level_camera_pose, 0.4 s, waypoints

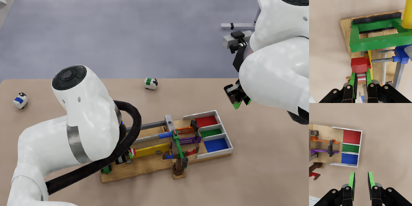R 231 620 494, -2 99 12, 93 -3 37, 29. L -77 735 407, 23 97 10, -22 -5 97, 21. Camera 836, 0 79 62, 100 0 0
R558655374498599512593497537029 L481684352523597510478495597021

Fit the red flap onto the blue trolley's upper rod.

R569656382499600504596502472030 L481684352523597510478495597000
